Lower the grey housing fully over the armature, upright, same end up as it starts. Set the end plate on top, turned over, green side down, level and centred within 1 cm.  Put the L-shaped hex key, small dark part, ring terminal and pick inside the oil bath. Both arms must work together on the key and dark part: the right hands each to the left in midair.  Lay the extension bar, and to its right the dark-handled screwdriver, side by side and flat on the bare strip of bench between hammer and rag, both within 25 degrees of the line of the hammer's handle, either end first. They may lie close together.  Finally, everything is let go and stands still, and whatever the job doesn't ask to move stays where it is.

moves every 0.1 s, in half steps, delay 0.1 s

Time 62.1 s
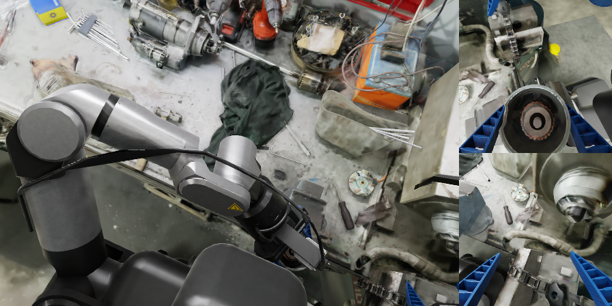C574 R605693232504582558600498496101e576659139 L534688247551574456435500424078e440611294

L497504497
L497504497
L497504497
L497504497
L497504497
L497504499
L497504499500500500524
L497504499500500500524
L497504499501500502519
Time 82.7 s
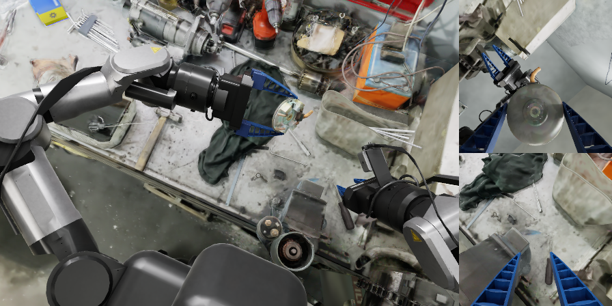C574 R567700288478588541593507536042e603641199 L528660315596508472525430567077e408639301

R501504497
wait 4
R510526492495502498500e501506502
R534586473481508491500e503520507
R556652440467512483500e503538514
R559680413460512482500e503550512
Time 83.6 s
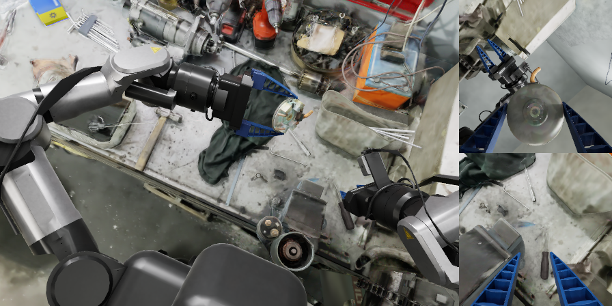C574 R574717282487594531595503531042e604644200 L528660315596508472525430567077e408639301

R549662404463510483500e501548508
R529606428474504489500e500532504
R506544467488500498500e501514502
R500510496
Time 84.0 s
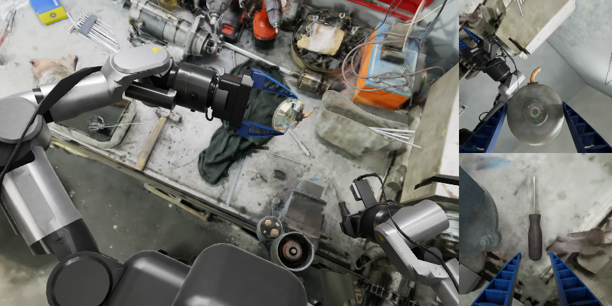C574 R582739268496599513596500527042e604651201 L528660315596508472525430567077e408639301

hold
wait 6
L503500490504502500490e500498500
L513496462521512498490e507492501
L522494426543524495490e519486505
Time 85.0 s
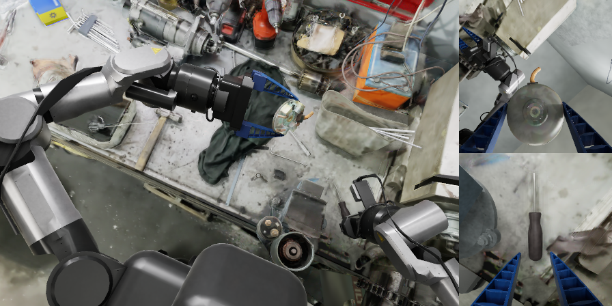C574 R582740268496599514596500527042e604651201 L529659312595509470527426562077e409638301

L529494391562536492490e528478506
L527496372577546488490e537472506
L522502359591554484490e543466504
L512510357599560479490e546460501
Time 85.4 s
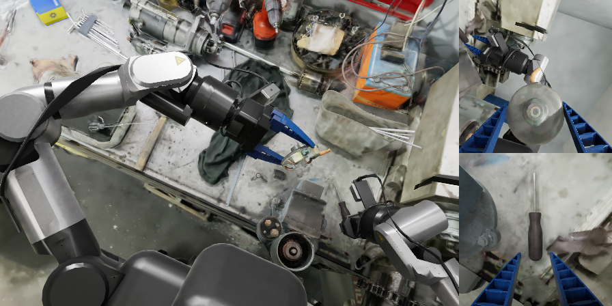C574 R582740268496599514596500527042e604651201 L534660286583525450530405502077e416633302

L505518364603566471490e549454497
L496528380604570468490e549452493
L490534396603570466490e547450487
L489532416598570464490e543452483
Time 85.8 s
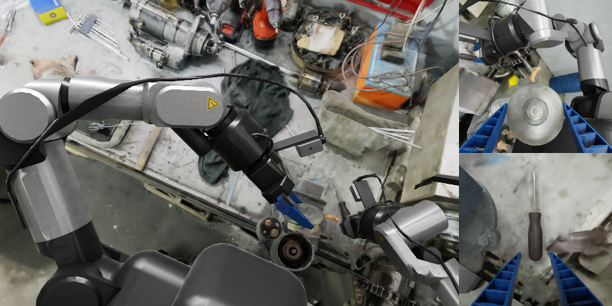C574 R582740268496599514596500527042e604651201 L533667260563552442489433427077e425624300

L491530437588568468490e542454481
L494526455577562471490e537460480
L495520467564552476490e527466480
L498514479547538483490e519474483
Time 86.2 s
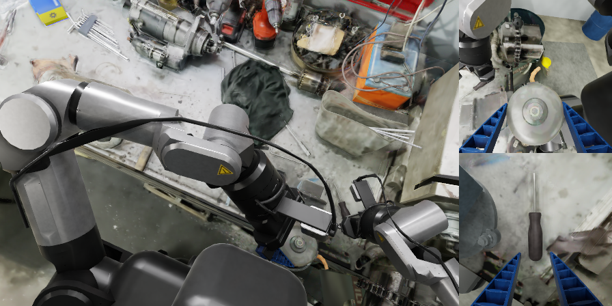C574 R582740268496599514596500527042e604651201 L531673250551571452443488419077e432616297

L500506489528522489490e511486491
L501502497509508496490e503496497
hold
L503498501
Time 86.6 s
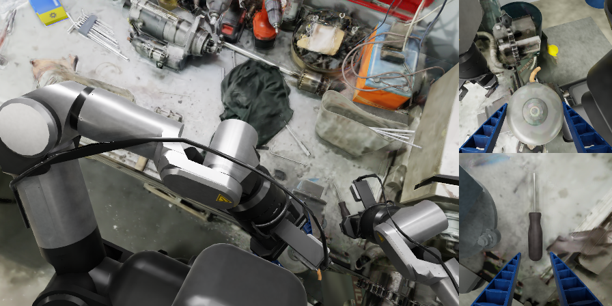C574 R582740268496599514596500527042e604651201 L531674248550574456434499425077e434613295

hold
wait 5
L501504502
L500508500
L500508500
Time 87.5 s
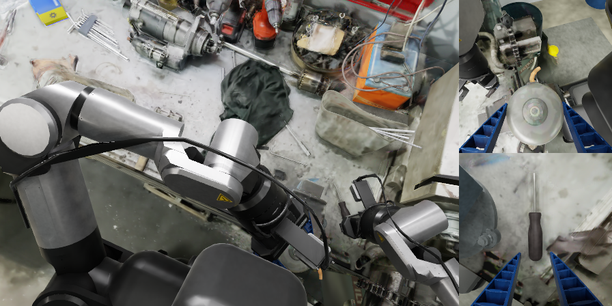C574 R582740268496599514596500527042e604651201 L532674249551574456435500424077e435613295

L497508499
L497510499
L497508499
L497508499
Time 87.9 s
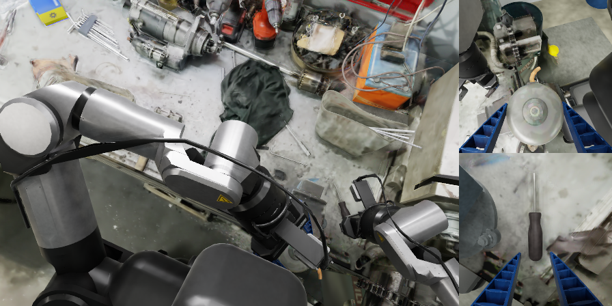C574 R582740268496599514596500527042e604651201 L531675248550574456435500424077e435613296

L499510498
L497512499
L497512499
L497508499
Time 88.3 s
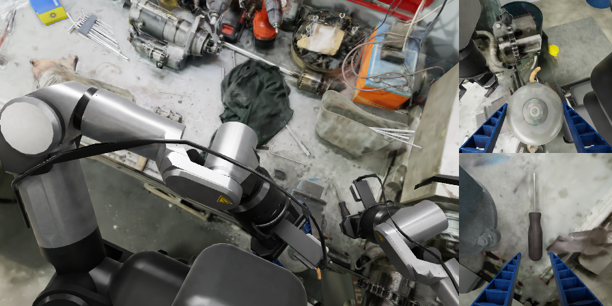C574 R582740268496599514596500527042e604651201 L531677248551574456435500424077e435614296

L497508499
L500508500
L499510498
L499510498
